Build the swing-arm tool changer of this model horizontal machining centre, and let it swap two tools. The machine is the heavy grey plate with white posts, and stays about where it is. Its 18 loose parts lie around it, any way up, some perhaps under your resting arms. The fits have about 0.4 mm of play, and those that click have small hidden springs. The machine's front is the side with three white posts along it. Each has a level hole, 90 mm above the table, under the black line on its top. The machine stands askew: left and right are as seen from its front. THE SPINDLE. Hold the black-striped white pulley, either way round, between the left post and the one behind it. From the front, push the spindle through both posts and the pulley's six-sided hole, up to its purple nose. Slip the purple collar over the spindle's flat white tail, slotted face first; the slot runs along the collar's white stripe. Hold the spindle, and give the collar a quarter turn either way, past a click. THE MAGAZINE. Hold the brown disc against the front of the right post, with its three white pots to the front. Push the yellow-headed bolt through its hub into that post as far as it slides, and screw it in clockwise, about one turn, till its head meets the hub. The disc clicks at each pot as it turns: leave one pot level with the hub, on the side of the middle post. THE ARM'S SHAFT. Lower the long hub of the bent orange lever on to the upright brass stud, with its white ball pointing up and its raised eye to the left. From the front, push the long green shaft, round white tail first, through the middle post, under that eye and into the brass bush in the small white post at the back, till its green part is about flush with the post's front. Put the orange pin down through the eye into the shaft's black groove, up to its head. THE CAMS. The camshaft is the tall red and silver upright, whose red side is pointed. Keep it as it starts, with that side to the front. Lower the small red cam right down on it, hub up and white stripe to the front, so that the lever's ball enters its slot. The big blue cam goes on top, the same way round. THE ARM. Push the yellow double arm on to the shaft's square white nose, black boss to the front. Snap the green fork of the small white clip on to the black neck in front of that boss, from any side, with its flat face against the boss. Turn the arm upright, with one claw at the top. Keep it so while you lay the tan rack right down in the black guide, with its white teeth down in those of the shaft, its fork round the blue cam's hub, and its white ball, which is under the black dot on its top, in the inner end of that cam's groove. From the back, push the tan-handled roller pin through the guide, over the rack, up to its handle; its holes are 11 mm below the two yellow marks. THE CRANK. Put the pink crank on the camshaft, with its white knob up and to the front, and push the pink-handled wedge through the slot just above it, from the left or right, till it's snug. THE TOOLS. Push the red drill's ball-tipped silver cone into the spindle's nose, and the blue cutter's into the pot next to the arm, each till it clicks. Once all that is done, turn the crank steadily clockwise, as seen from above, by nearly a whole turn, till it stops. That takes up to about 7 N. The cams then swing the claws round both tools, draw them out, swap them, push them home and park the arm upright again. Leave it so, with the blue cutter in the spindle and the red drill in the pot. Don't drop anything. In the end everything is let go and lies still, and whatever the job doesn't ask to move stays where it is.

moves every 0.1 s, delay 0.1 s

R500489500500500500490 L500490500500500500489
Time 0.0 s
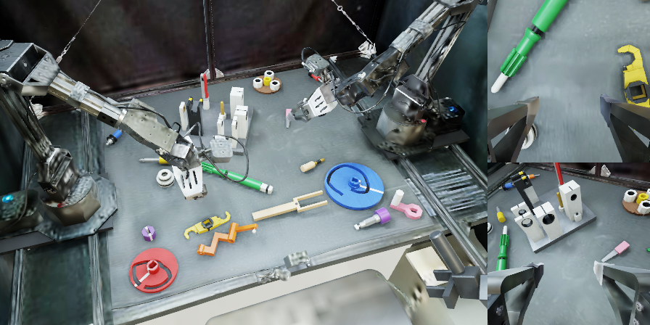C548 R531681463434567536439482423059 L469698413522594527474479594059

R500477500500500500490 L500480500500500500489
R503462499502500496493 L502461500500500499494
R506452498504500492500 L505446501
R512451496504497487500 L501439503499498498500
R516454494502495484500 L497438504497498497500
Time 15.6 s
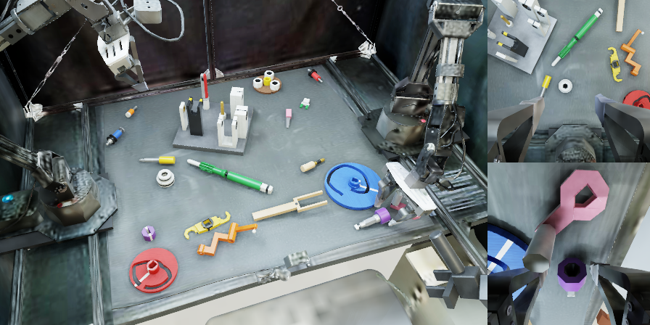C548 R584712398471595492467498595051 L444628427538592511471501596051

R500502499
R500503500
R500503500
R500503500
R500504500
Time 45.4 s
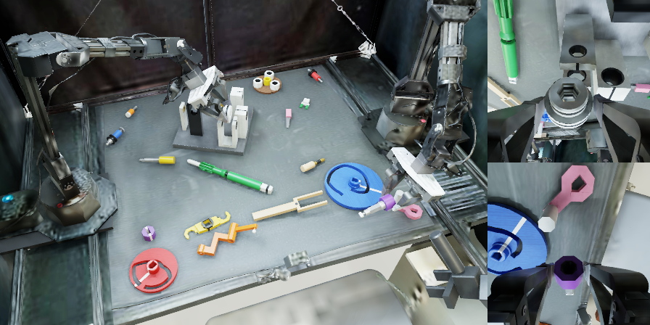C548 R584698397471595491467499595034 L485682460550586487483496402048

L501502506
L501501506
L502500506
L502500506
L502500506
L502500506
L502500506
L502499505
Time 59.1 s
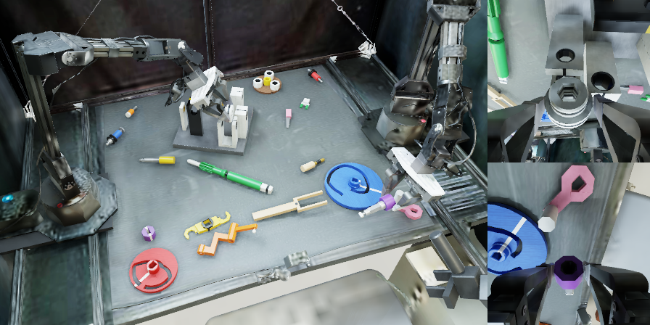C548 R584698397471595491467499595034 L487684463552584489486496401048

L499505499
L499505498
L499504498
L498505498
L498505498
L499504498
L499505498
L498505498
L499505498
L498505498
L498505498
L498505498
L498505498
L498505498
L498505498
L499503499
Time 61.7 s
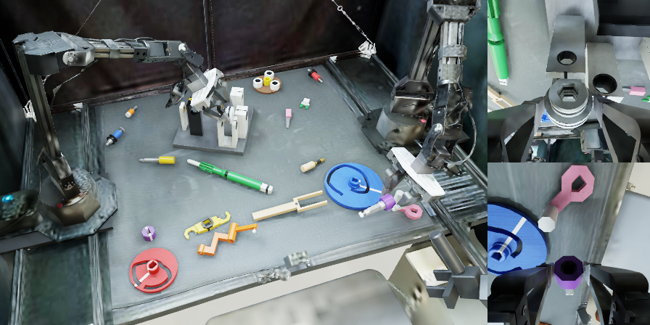C548 R584698397471595491467499595034 L487685462552585488485496401048

L500502501
L501502501
hold
hold
hold
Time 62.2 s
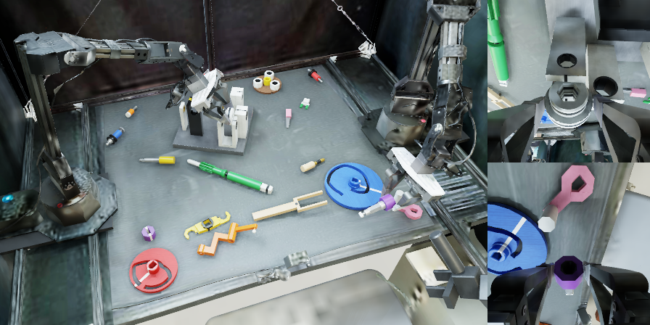C548 R584698397471595491467499595034 L487686462552585488485495401048

L500498501
L500498501
hold
L501501500501500499504
L501503500
L500503500
L500504500
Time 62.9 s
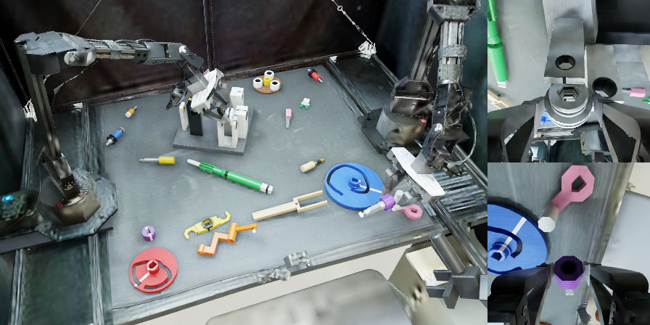C548 R584698397471595491467499595034 L487687462552584489485496401048

L500505500
L500505499
L500504499
L500506499
L500505500
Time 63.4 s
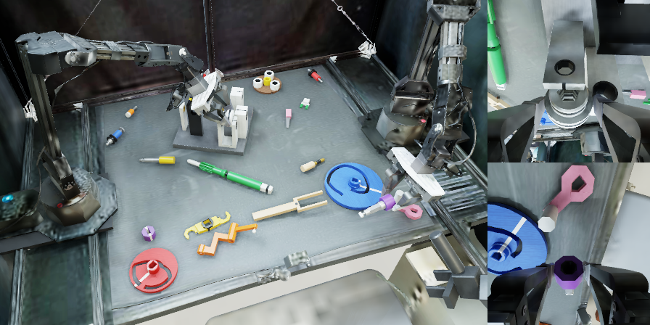C548 R584698397471595491467499595034 L487689462552584489485497401048

L500505500
L500506500
L500504500
L500502500
hold
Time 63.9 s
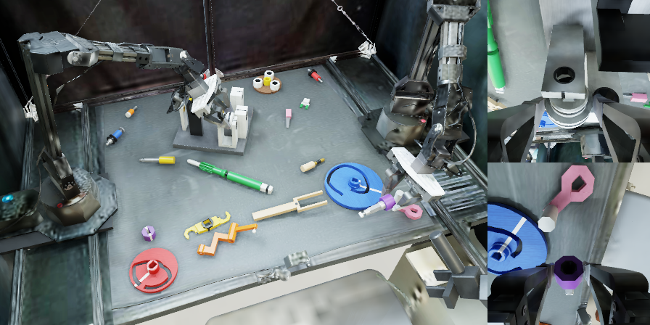C548 R584698397471595491467499595034 L487691462552584489485497401048

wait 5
L500502500
L500504500
L500505500
L500506500
L500506500
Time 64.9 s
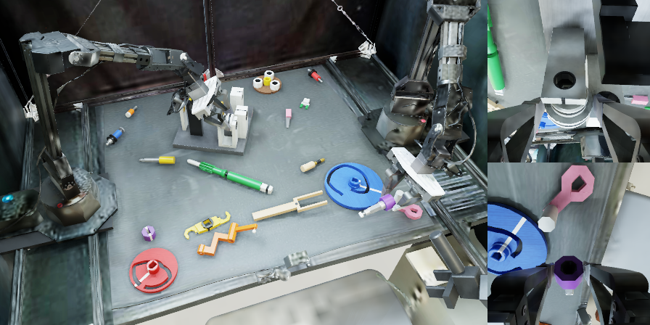C548 R584698397471595491467499595034 L487692462552584489485496401048

L500506500
L500503500
hold
hold
hold
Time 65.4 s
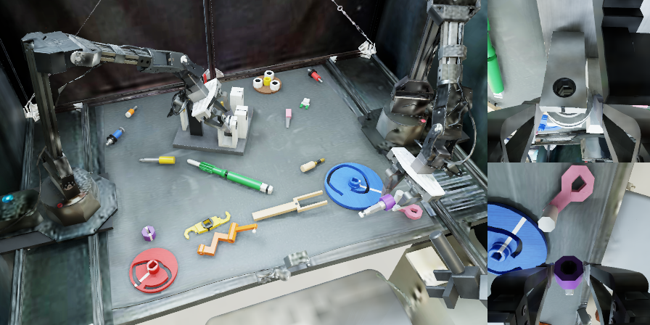C548 R584698397471595491467499595034 L487694462552584489485496401048

hold
hold
L500500500500500500508
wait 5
R492499507503501502490
R484498515506502504490
R474498523509504506490
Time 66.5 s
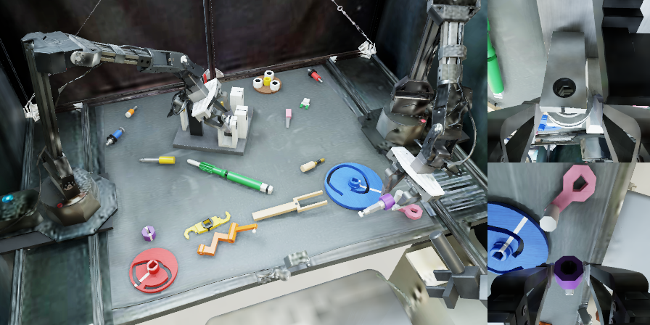C548 R582698399469595494468496595034 L487694462552584489485496401048

R468499528511505507490
R467499529512505507490
R467500531513505507490
R467499531513505507490
R468499531513504506490
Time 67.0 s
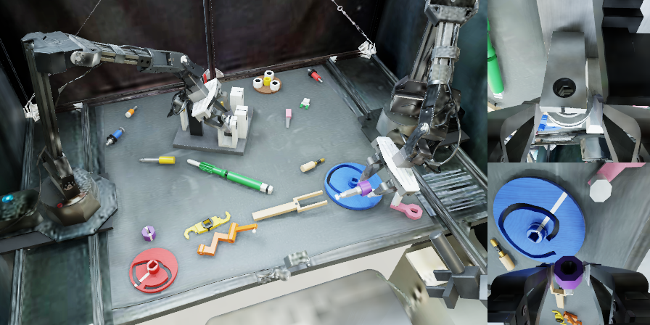C548 R569697410460591512477477595034 L487694462552584489485496401048

R468498531513504506490
R468497531513505506490
R468497531513505506490
R468497531513505505490
R467496530514505505490
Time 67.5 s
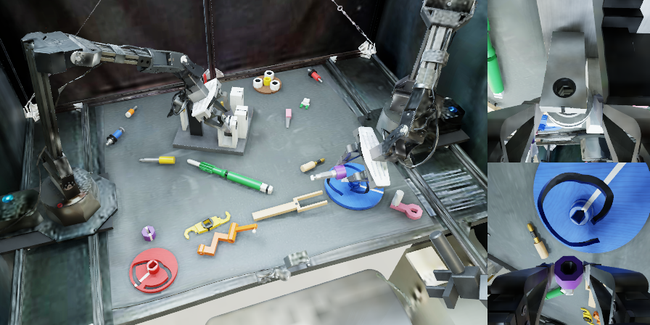C548 R556696424455583532487459590034 L487694462552584489485496401048

R468496529513505504490
R467495528513505504490
R467495529514505504490
R468495528514505504490
R468495529514505503490
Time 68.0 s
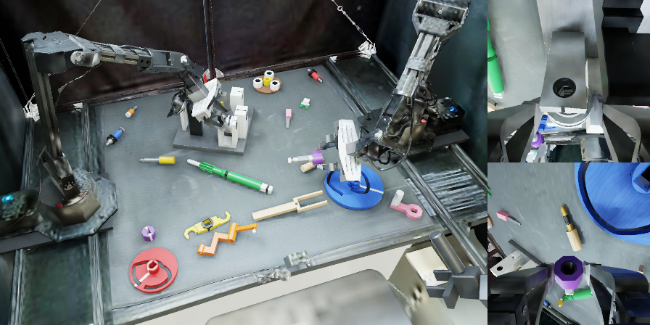C548 R543695436454573551497441581034 L487694462552584489485496401048

R467495530514505503490
R468495529513505503490
R468494529513505502490
R467494529514505502490
R469494528513505502490
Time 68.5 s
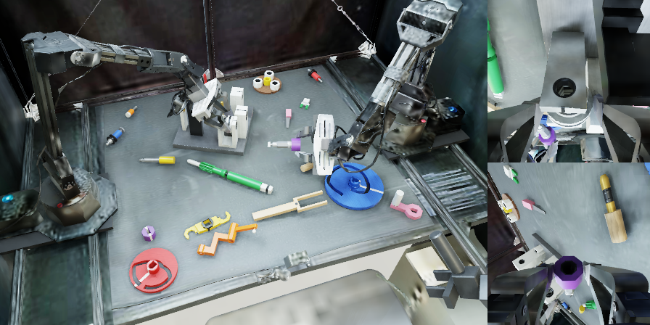C548 R529694449458559569506426567034 L487694462552584489485496401048

R471494526512505501490
R474494523510504501490
R477495520509504501490
R481495517508503501490
R486495512506502500490
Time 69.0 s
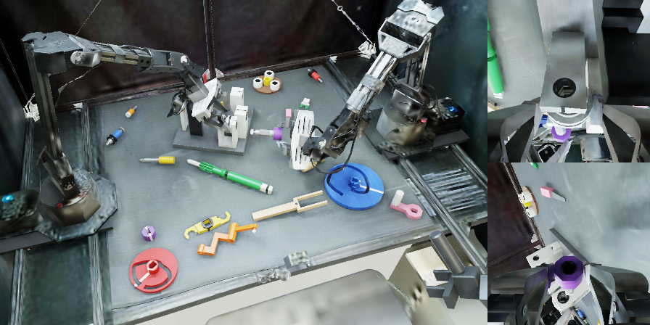C548 R519694458462549578511418557034 L487694462552584489485496401048

R488495509504501500490
R488495506
R488495505
R489495505503500500490
R492496504
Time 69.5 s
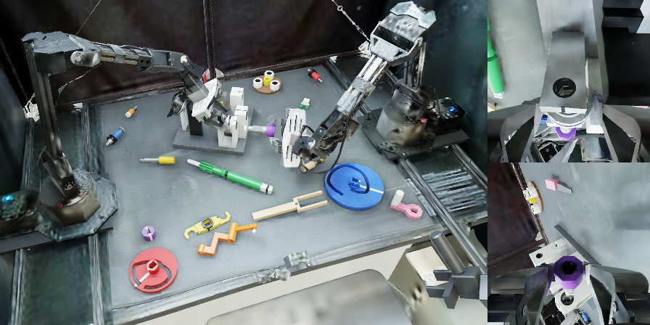C548 R516694459463547580512417555034 L487694462552584489485496401048

R493496504
R492495503
R492495503
R493495503
R495495502
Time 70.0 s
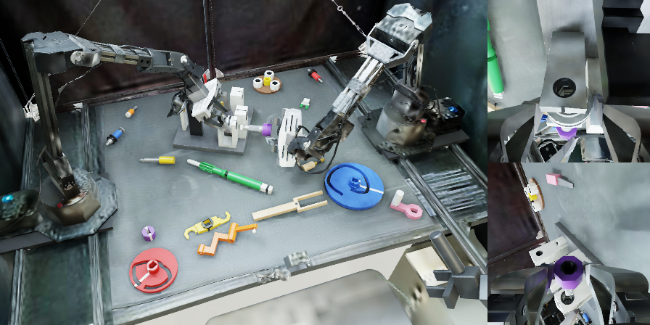C548 R513694460463546581512416554034 L487694462552584489485496401048

R496496502
R497496501
R497496502
R497495502
R497495502
R497495502
R497495502
R497495502
R498496501
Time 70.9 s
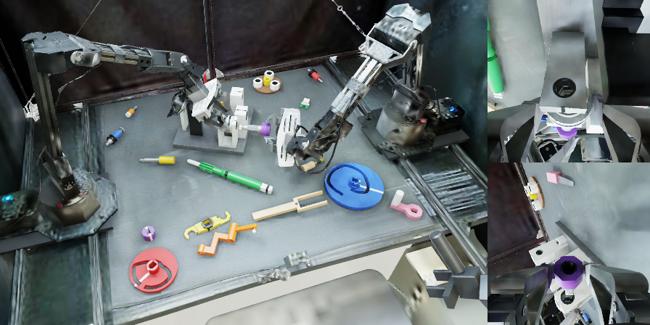C548 R513693460463546581511416553034 L487694462552584489485496401048

R499496500
R500497501
R499497500
R500498500
R499497500
R500498501
R500498501
R500498501
R500498500
R500498500
hold
R500498501
R500498500
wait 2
R501498501
R502498502
R502498502
R502498501
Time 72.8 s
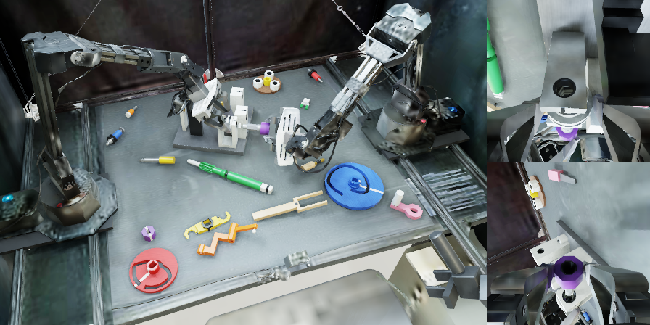C548 R513692460462546581512416553034 L487694462552584489485496401048

R502499502
R502499502
R502499501
R502500501
R502500501
R502500501
R502500501
R502500501
R502500501
R502500501
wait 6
R499500500
R497501500
R496501501
R495501501
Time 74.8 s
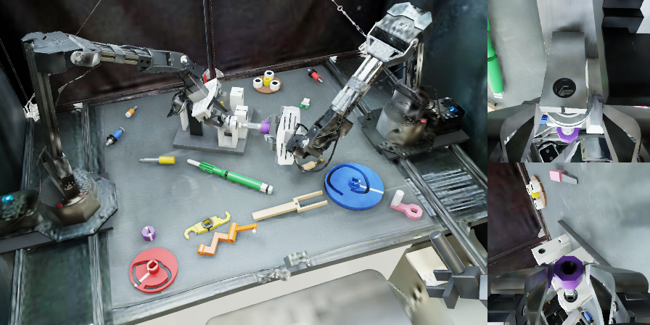C548 R513692461462546581511416553034 L487694462552584489485496401048

R495501501
R496501500
R496501499
R496501499
R496501499
R496501499
R497501500
R497501500
R497501500
R497501500
R497502500
R498501499
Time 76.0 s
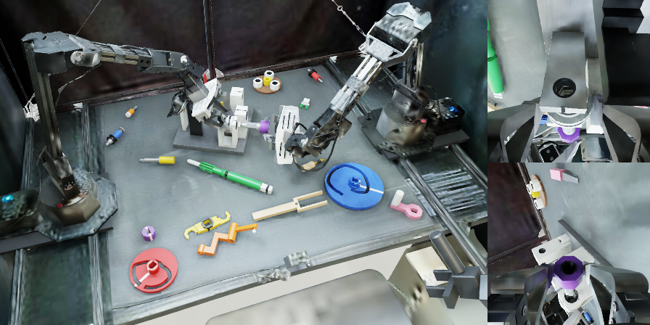C548 R512692461463546581511416553034 L487694462552584489485496401048

hold
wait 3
R498501500
R496500500
R497500500
R498500501
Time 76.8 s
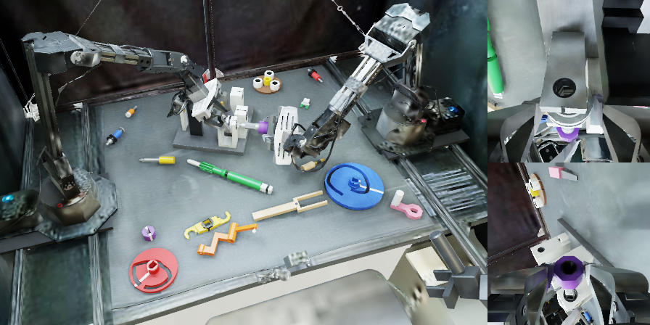C548 R511692461463546581512416553034 L487694462552584489485496401048

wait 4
R498500500
R497500500
R497500500
hold
hold
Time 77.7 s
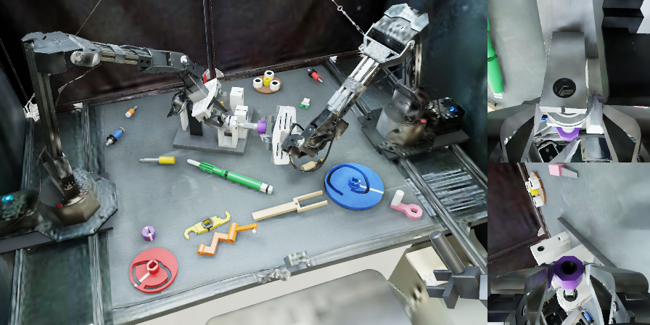C548 R510692461463546581511416553034 L487694462552584489485496401048

hold
R498500500499500500504
R496500500
R495500501
R495500501
R494500501
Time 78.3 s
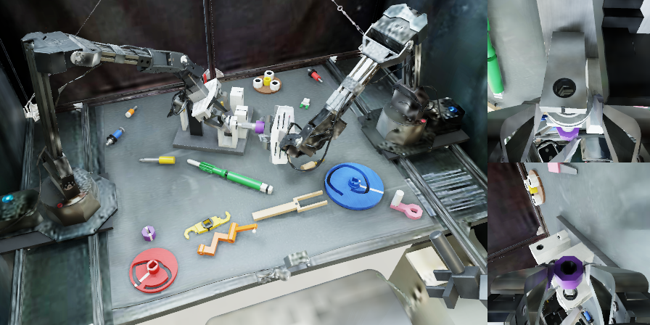C548 R509692461463546580511416553034 L487694462552584489485496401048

R494500501
R494499501
R494499501
R494499501
R494499501
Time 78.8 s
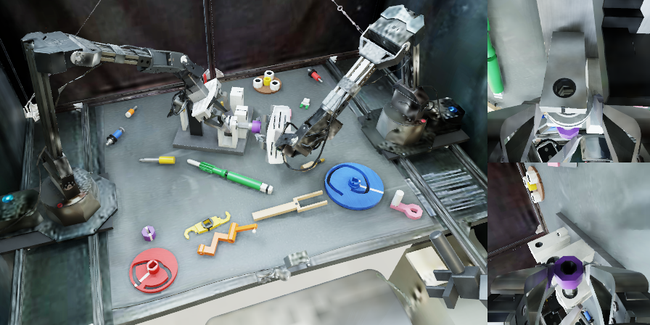C548 R506692462463546580511416553034 L487694462552584489485496401048

R494499501
R494499501
R496499501
R497498500
R500500500
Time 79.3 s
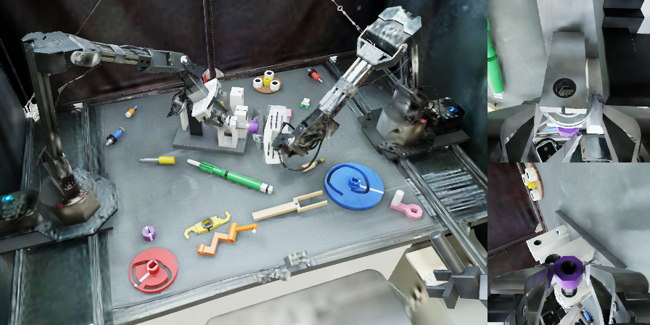C548 R505693462463546580511416553034 L487694462552584489485496401048

hold
hold
hold
R501499500
L500499500
R502499500
R503498500
R503498500
R503498500
R503498500
R503498500
R503498500
R502498500
R501498500
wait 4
R500499500
R499499501
R498499501
R497499501
R496500501
R495500501
R496499501
R496499501
R496499501
R496499501
R496499501
R496499501
R500500500
hold
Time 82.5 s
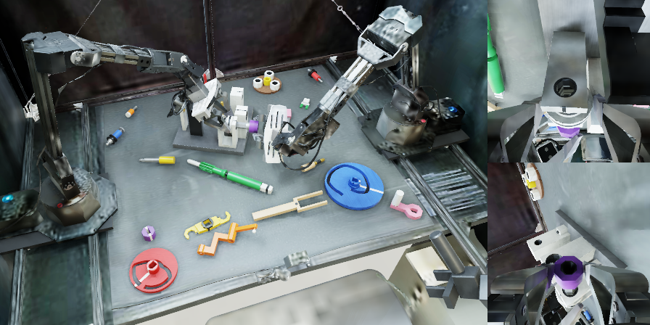C548 R505692462463547580511417554034 L487694462552584488484496401048

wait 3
R501501500
R502502500
R502502500
R502502500
R502502500
R502502500
R502502500
R502502500
R502502500
R502502500
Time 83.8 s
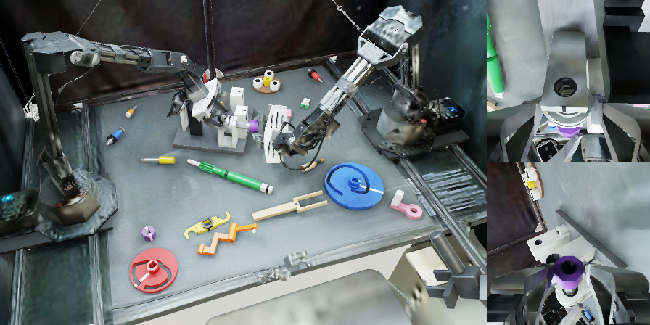C548 R505692462462546580512416553034 L487694462552584489484496401048

R502502500
R502502500
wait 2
R500501500
R499500500
R498501501
R498501501
R497501501
R496501501
R496501501
R497500501
R497500501
R497500501
R497500501
R497500501
R498500501
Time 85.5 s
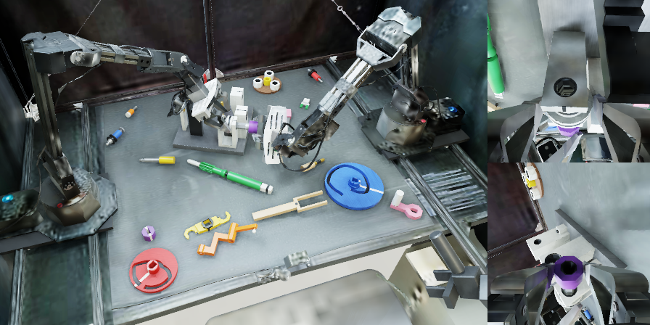C548 R504693462462546580512416553034 L487694462552584489484496401048

R500500500
R500500500
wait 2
R499500500 L500500499500500500504
R498499500
R497500500
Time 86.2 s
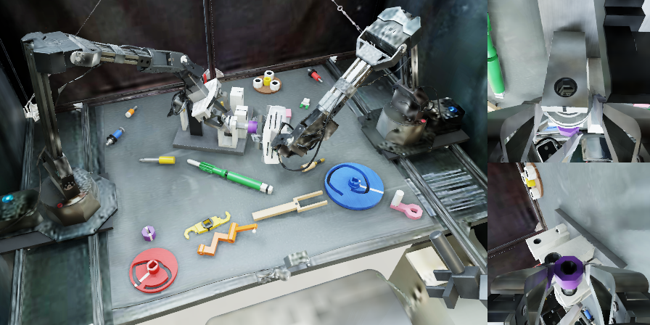C548 R504693462462546580512416554034 L487694462552584488484496401048

R497500500
R497499501
R497500501
R497499500
hold
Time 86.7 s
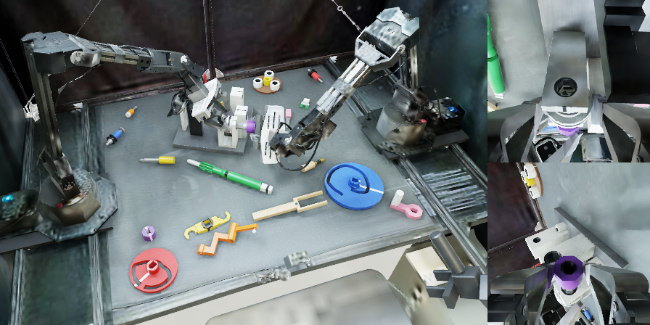C548 R503693462463546580512416554034 L487694462552584489484496401048

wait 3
R498500501
R495499501
R494500501
R493500501
R500500500
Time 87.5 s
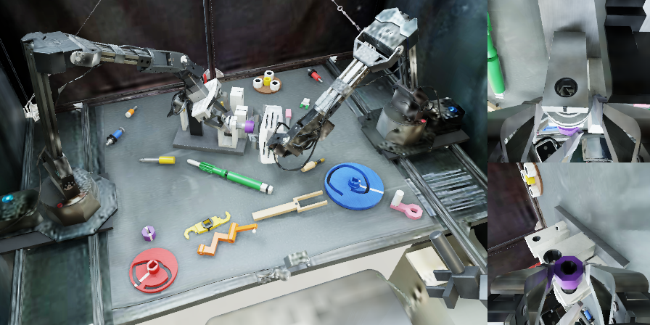C548 R502693462463546581511416553034 L487694462552585488484496401048

R500500500 L500500500
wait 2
R501499500
R502499500 L500499500
R503499500
R504498501
R504498501
R503498500
R503498500
R503498500
R503498500
R503498500
R503498500
R503498500
R503498500
R503498500
R503498500
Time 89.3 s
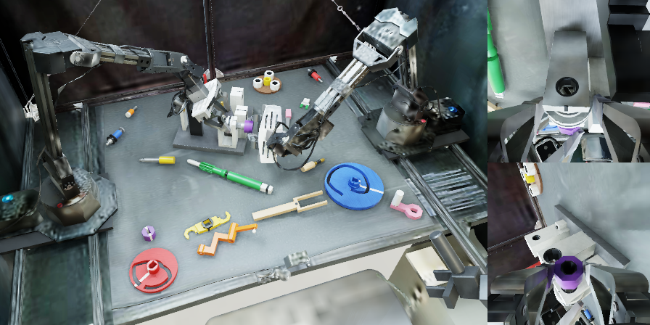C548 R501692462462546580511416554034 L487694462552584489485496401048

R503499500
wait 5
R499500500
R497499500
R496500501
R496501501
R496500501
R496500501
R496500501
R496500501
R496500502
R496500501
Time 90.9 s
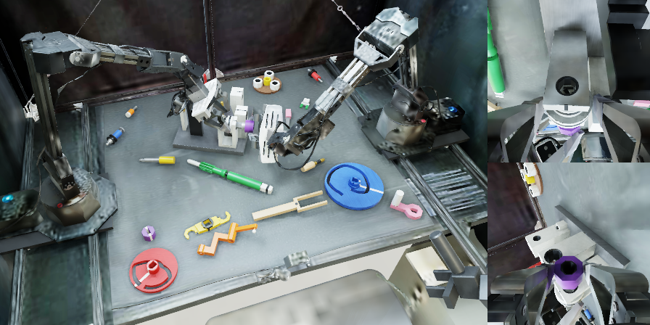C548 R502692462463547580511416554034 L487693462552584489485496401048

R497500501
R498500501
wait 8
R499500501
R498500500 L499500499
R498500501
hold
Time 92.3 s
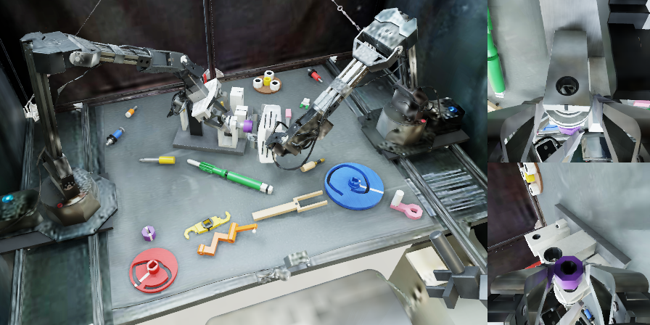C548 R501692462463546580511416554034 L487693462552584489484496401048

hold
hold
R499500500
R498500500
R498501501
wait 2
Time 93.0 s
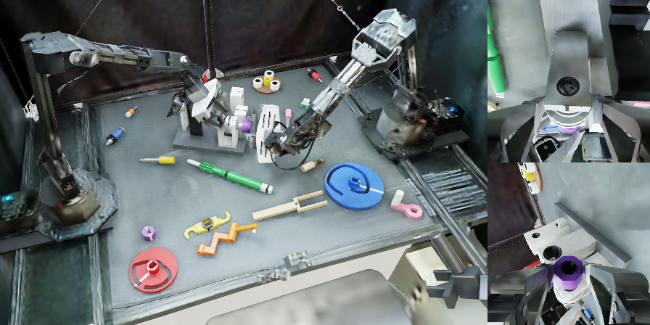C548 R500692462462546580511416554034 L487693461552584489485496401048

hold
hold
R499500500
R498500500
R498500500
R497501500
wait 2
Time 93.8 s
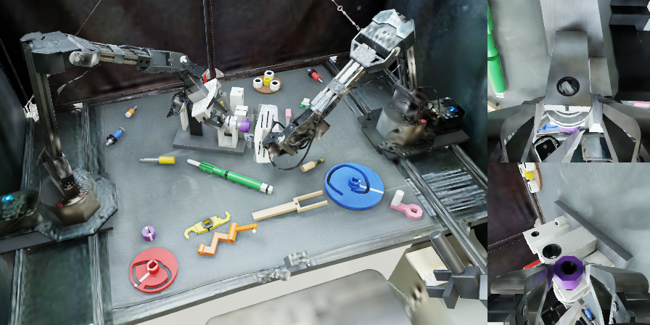C548 R498692463462546580512416554034 L487693461552584489485496401048

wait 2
R499500499
R498500499
R497500500
R496500500
R496501500
